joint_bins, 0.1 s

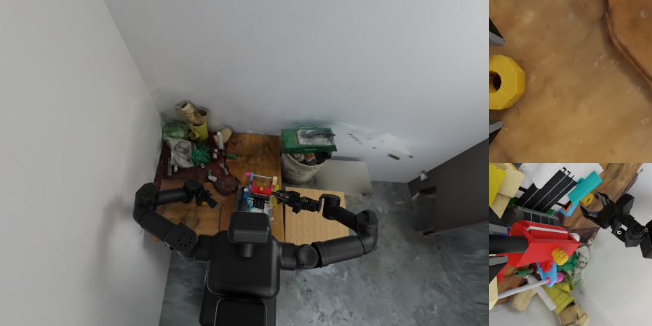R joints 87 -107 -44 -103 -12 -39 -6, 365 -171 215, 35 88 -31, 75 -7 66, 23. L joints -83 64 -123 -110 -13 15 -51, 340 293 34, 0 0 -100, -79 61 0, 71. Camera -85 14 1424, 47 2 -88, 9 -100 2

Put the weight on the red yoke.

128 128 128 128 128 128 128 52 129 127 128 130 128 128 129 171
